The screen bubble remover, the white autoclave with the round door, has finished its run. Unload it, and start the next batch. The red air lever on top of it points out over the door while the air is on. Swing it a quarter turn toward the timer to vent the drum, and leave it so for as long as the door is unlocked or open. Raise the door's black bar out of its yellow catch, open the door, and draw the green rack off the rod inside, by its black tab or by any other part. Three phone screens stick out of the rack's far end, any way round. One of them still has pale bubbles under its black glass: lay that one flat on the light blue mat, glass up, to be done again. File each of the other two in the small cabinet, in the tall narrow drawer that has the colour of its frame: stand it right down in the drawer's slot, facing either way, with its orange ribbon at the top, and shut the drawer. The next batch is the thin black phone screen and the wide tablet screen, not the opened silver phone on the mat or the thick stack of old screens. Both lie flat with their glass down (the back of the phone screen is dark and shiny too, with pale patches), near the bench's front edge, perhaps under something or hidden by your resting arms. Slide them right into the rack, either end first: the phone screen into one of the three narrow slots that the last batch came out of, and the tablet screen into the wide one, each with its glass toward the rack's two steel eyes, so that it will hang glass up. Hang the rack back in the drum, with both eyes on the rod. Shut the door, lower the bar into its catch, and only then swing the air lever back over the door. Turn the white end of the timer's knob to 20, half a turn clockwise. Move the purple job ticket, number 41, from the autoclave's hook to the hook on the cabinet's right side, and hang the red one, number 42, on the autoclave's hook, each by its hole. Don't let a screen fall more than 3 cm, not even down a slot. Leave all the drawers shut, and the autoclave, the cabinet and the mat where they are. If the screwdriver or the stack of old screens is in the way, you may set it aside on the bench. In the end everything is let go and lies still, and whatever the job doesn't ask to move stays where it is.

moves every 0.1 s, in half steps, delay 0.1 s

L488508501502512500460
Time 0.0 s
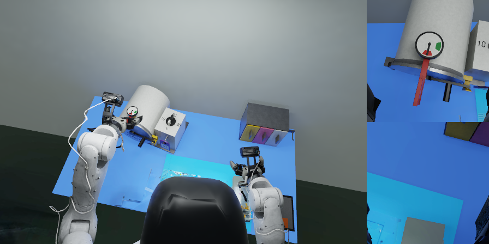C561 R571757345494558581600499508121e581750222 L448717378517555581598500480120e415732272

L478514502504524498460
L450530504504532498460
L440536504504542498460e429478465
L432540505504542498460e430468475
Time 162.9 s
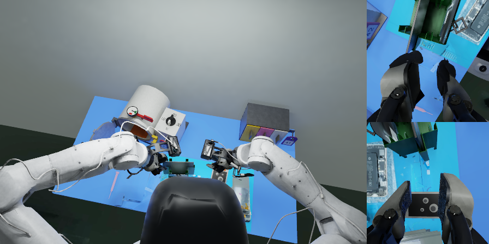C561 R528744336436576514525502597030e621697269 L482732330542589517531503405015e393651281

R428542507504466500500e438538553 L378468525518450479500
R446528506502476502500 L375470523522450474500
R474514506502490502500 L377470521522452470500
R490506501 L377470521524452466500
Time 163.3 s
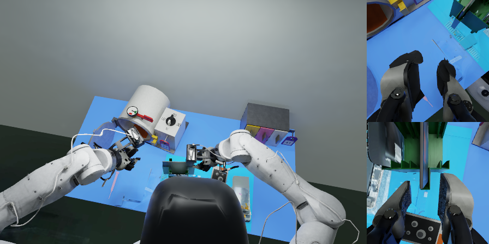C561 R515752338435576502503499600030e610702280 L457725336544578544563509423015e375664255

L387472520522456468500
L395474516518460471500
L421476512514470479500
L440482508511476485500e516562445
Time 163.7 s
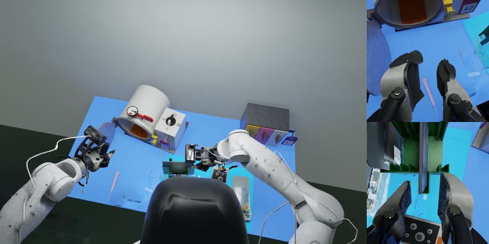C561 R514752338435576502502499600030e609703280 L435720340541562567584503446015e371684231

L470490504507488491500e510540473
L494494502504496496500
L502496500
hold
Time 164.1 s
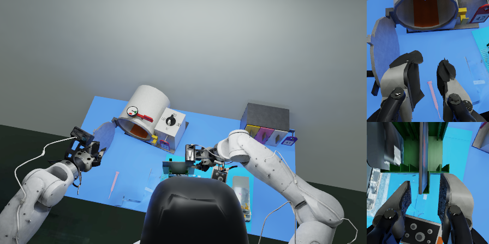C561 R514752338435576502502499600030e609703280 L429719341538557573588501453015e373690224

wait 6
R502514498
R502530498
R504538498
R504538498
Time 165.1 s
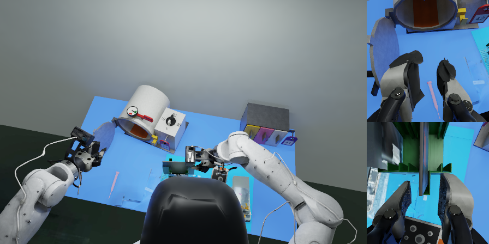C561 R514756337434575502502499600030e609704279 L429719341538557573588501453015e373691224

R502536498
R502534498
R500520500
R500506500
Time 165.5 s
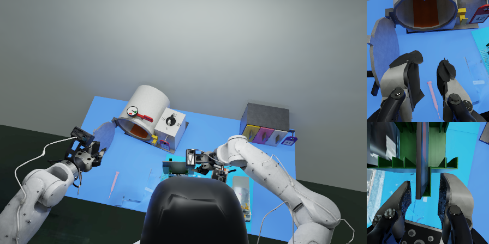C561 R515762337435576502502499600030e609707279 L429719341538557573588501453015e373691224

hold
hold
hold
R500500500500500500470
R500500500500500500470
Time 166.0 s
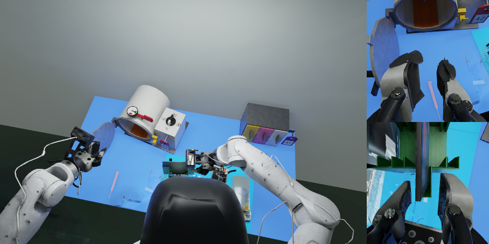C561 R515763337435576502502499600024e609707279 L429719341538557573588501453015e373691224

R500500500500500500483
R500500502500500500487
R500500502500500500487
R500500500500500498487
hold
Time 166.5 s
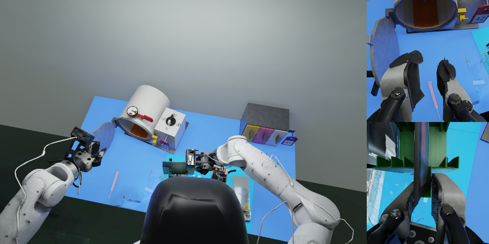C561 R515763337435576502502500600014e609707279 L429719341538557573588501453015e373691224

hold
hold
hold
R500476500 L500500500500500500517
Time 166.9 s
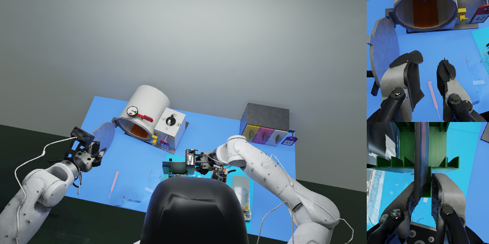C561 R515762337435576502503500600014e609706279 L429719341538557573588501453015e373691224

R502452500 L500500500500500500517
R492430501493506509490 L500500500500500500511
R486426499483512515490
R481442493469520520490
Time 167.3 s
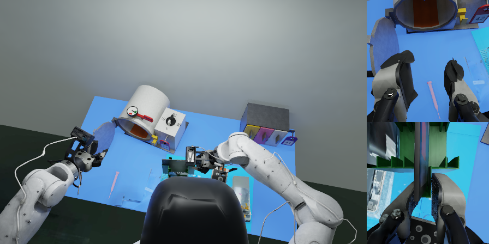C561 R514754336433575499505506600014e610704279 L429719341538557573588501453031e373691224

R477458490460528525490
R477468490458530525490
R477470488458530527490
R477470486456530527490 L508504493497500486500
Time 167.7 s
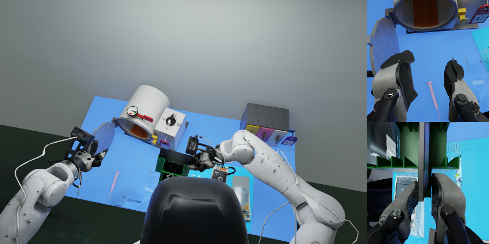C561 R509746333421561493520536591014e610704278 L429719341538557573588501453031e373691224

R477470486456530527490 L517508485494498474500
R475468486456528527490 L524516476489494461500
R475468486456528529490e508534471 L532518470486492451500
R475468486458530529490e508536467 L536522465484492447500
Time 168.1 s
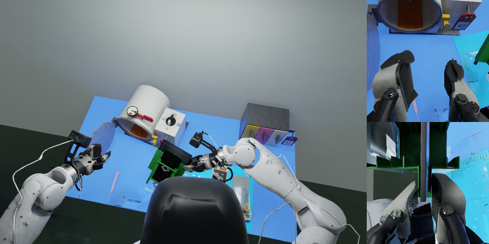C561 R505741329410543494528567568014e612708275 L434720337548550571587479456031e375695220

R475468482456530529490 L539522463484492443500
R477468482456528527490 L539522463486490441500e541556451
R477468484456528527490 L539524461486490441500e546558448
R479470486460528525490 L541520463486492441500
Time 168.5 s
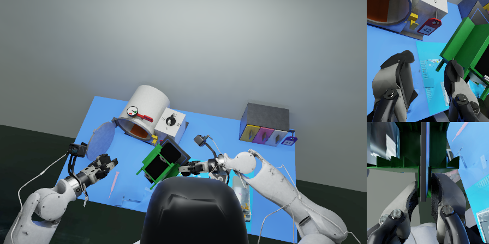C561 R499735326403525503524590536014e614713268 L442724330562535571573441465031e381704211

R481472483464524523490 L541520463484492441500
R485478487473518518490 L539524463484492441500
R489482491481514513490e498522476 L537524463484492441500e561540451
R494488498491508509490e497516484 L535526463484490441500e567538451
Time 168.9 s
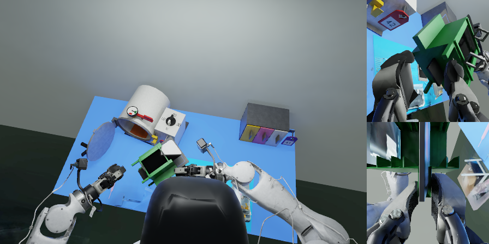C561 R496731324402514514515598510014e616717263 L450726323568514572543413476031e391711201

R498490500498502506490 L537524463484490441500
R498490504 L536524465484492445500
R500492504 L532524468484492447500
R500492504 L524520476487494459500
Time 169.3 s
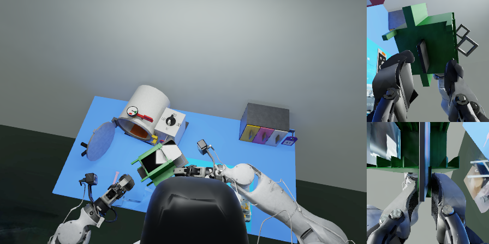C561 R495730323402512515513599507014e616719261 L459729315565492576501401488031e403717193

R500494504 L519516481490494471500
R500494504 L509510489495498486500e523506488
R500492504 L504508496
R500492504 L498504502
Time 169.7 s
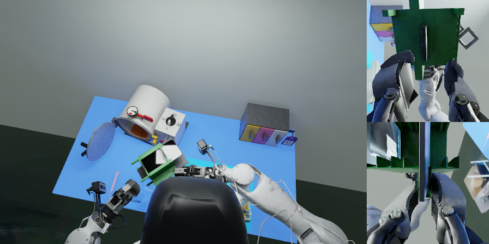C561 R496730323402512515513599507014e616719261 L461731312562487577489401492031e408719190

R500492504
R500492504
R500492504
R500494502
R500496502
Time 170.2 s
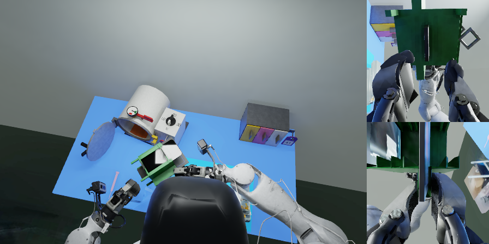C561 R496730323402511515512599507014e616719261 L461731313562487577489401492031e409719190

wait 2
L513498515
L526496532500498500500
L535494540
L535492540
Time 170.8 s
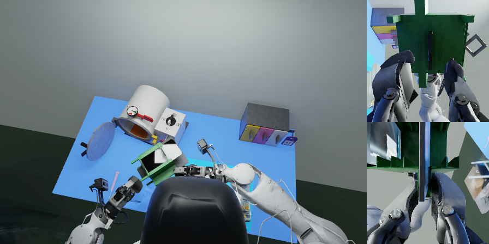C561 R496730324402511516512599507014e616719261 L464731317561488578489401493031e409722193

L531492534
L526492528
L515496515
L506498506
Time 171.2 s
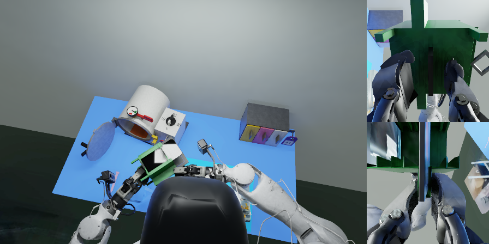C561 R496730324402511516512599507014e616719261 L469730323561487578489401492031e411728199

hold
hold
hold
L502500498500500500469
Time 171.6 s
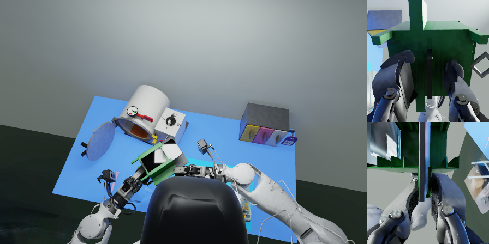C561 R496730324402511516512599507014e616719261 L470730324561487578489401492031e411729199

L502500498500500500469
L502500500500500500481
hold
hold
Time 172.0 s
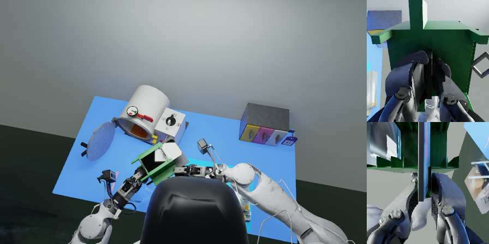C561 R496730324402511516512599507014e616719261 L470730324561487578489401492005e411729199

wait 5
R500500498500500500519
R500500498500500500519
R500500498500500500516
R500504500 L498494500
R500506500 L498494500
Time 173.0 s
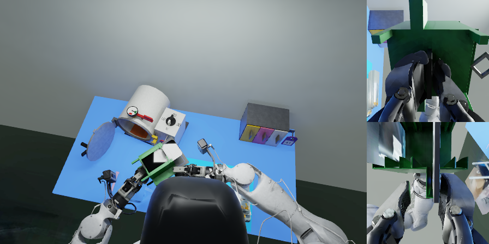C561 R495729324402510516511599508032e616718261 L470731324561488578489401493005e411729199

R502506500 L498496500
R502506500 L498496500
R502506500 L498496500
R500506500 L498496500
R500506500 L498496500
R502506500 L498496500
R502506500
R500506500
R500506500
R502506500
R502506500
R500506500
R500506500
R502506500
R502506500
R526502500
R552500500
R571496509509500489500
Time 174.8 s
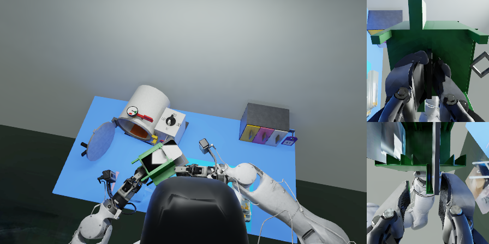C561 R499728324402510516511599508032e617717260 L470730324561487578489401493005e411729199

R575494517517500483500
R554486532530500472500
R533486542539500463500
R521480543545498461500 L478516504498490498496
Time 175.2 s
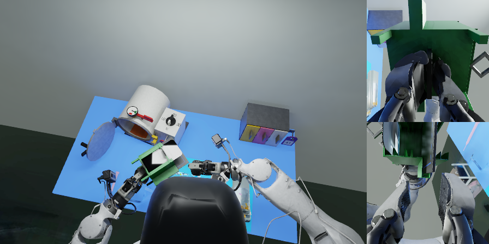C561 R511727328404523518526594523032e622710258 L470730324561487578489401493005e411728199

R521482543545498461500 L458534507496480498496
R521482543543498461500e497484520 L426562507488466499496
R521484541543500461500e495486520 L406574507484460497496
R519480543543500461500 L392582510480454501496
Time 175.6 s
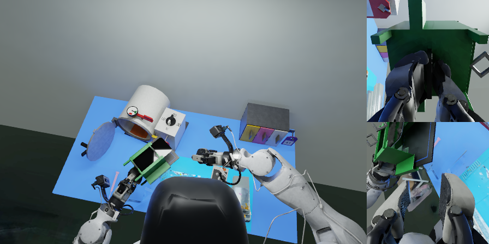C561 R515724337414542528550570551032e622705262 L459737325547490588489401495005e415728195

R519482541543498461500 L389584514478452508496
R519482541543498461500 L404586535483456511496
R519484541543498461500 L418588554489462513496e551548538
R517486537539498463500 L452578578501476510496e543564573
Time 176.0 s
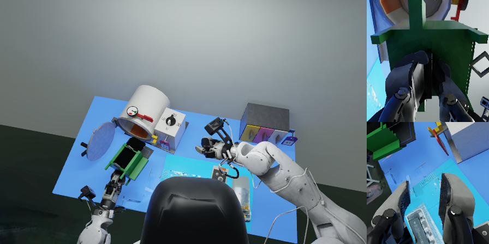C561 R520720347429554545566529569032e622701266 L437756332514504599496400505005e424731195

R516488533534498467500 L475568590509486509496
R512492525526500474500 L500540586508494505496
R509496519519500481500 L512518575
R505502508507500491500 L519502563
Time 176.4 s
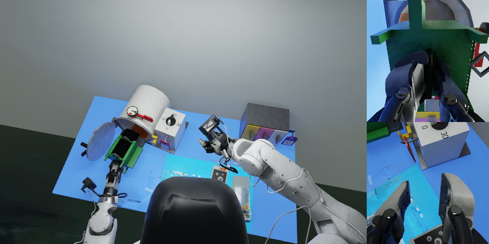C561 R523717353438556556569503573032e621698269 L434765347507500600500400500005e428740208

R502504502 L518500557
R502506500 L520502551
R502506500 L520500549
R502504500 L512502529
